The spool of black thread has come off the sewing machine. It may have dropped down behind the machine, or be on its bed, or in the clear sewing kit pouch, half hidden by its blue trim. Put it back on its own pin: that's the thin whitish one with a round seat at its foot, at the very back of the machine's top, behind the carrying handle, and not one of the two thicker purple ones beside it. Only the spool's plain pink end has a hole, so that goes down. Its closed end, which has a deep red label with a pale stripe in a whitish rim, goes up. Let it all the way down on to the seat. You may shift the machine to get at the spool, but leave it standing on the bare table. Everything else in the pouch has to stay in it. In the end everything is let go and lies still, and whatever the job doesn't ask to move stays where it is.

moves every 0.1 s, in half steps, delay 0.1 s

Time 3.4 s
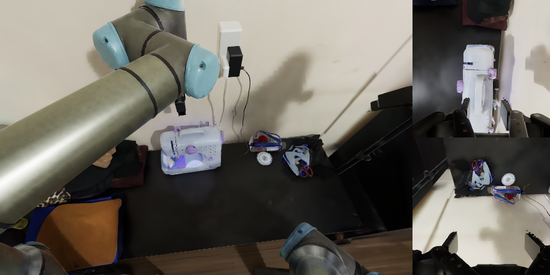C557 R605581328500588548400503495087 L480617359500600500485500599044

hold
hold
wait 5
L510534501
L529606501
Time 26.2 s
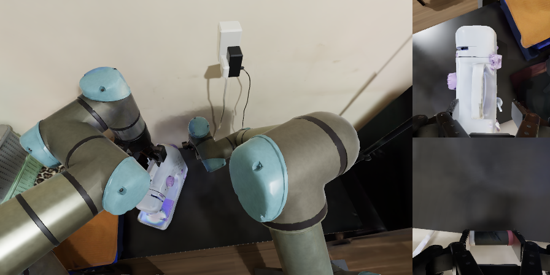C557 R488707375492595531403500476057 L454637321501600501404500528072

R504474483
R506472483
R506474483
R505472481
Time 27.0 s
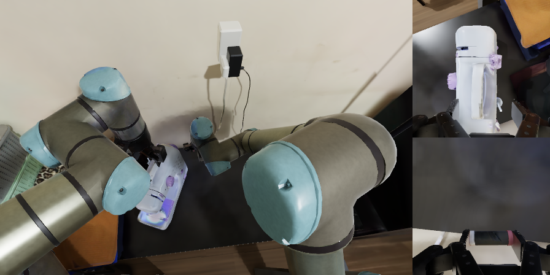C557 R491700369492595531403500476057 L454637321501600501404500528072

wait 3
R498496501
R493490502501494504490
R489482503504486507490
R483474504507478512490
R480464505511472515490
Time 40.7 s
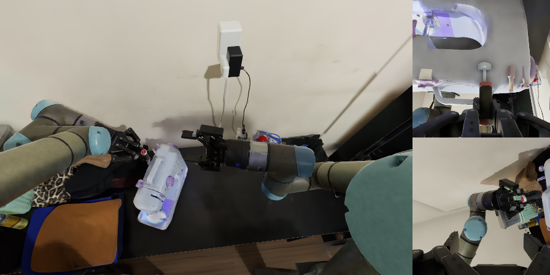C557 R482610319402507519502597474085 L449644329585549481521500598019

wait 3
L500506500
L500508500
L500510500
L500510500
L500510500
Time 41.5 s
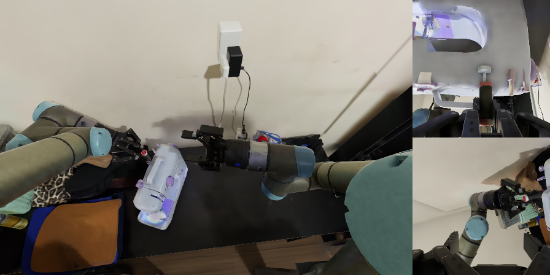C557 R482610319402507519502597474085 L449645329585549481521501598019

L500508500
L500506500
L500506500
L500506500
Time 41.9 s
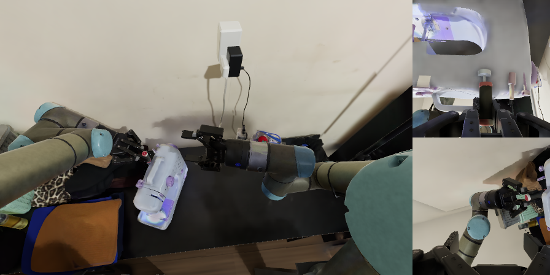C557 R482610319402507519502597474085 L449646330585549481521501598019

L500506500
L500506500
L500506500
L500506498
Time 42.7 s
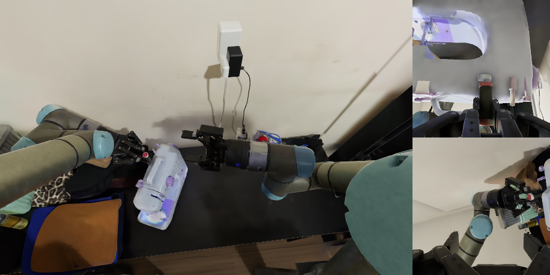C557 R482610319402507519502597474085 L449648329585549481521501598019

L500506500
L500504500
hold
hold
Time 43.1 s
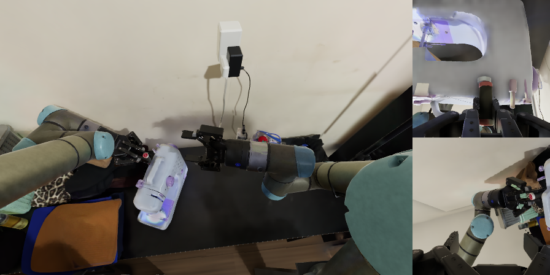C557 R482610319402507519502597474085 L449649329585549481521501598019

hold
hold
L500500500500500500514
L500500500500500500512
L500500500500500500512
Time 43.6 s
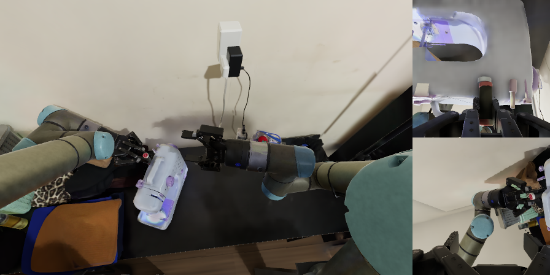C557 R482610319402507519502597474085 L449649329585549481521501598025

L500500500500500500506
hold
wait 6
L494490500
L487480503
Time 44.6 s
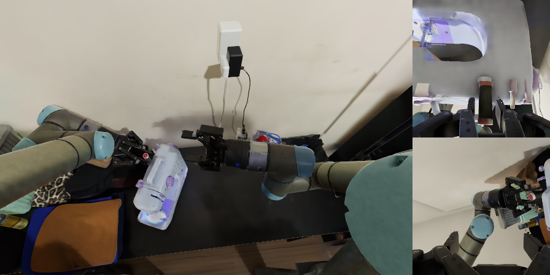C557 R482610319402507519502597474085 L449649329585549481521501598031

L483470504
L482468506
L486472505
L486472505
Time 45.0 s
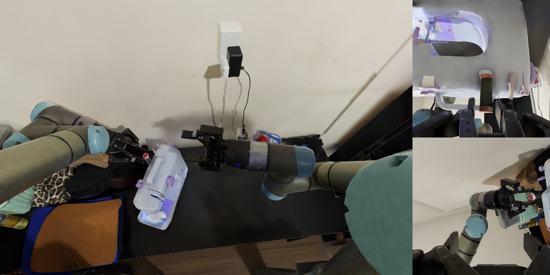C557 R482610319402507519502597474085 L446644330585549481521501598031

L486472505
L482468506
L482470506
L484474504
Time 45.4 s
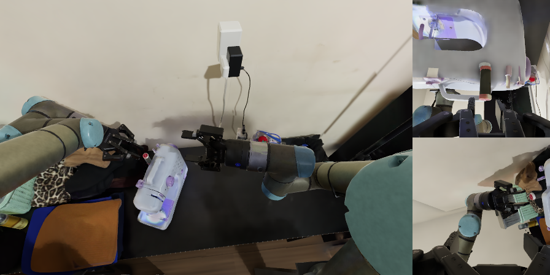C557 R482610319402507519502597474085 L444639330585549481521501598031

L491484502
L498492501
hold
hold
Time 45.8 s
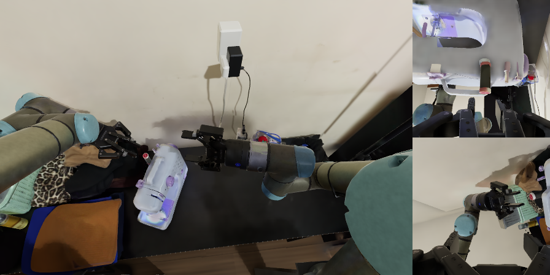C557 R482610319402507519502597474085 L443638331585549481521501598031

hold
hold
hold
hold
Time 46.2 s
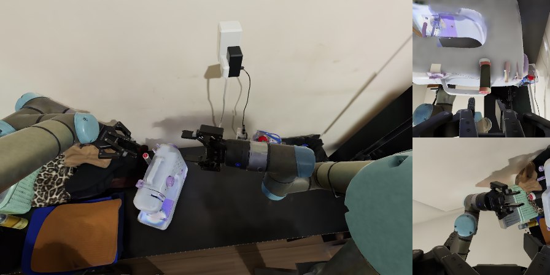C557 R482610319402507519502597474085 L443637331585549481521501598031

hold
hold
hold
hold
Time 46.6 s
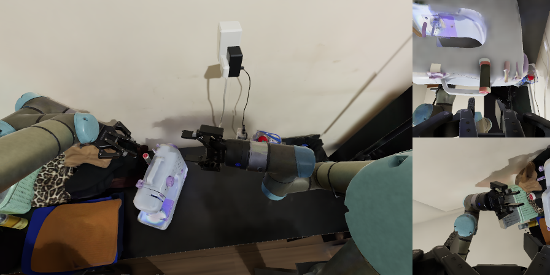C557 R482610319402507519502597474085 L443637331585549481521501598031

hold
hold
hold
hold
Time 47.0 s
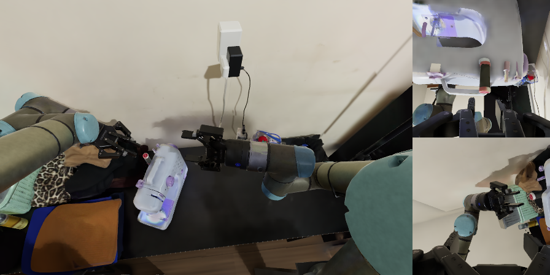C557 R482610319402507519502597474085 L443637331585549481521501598031

done
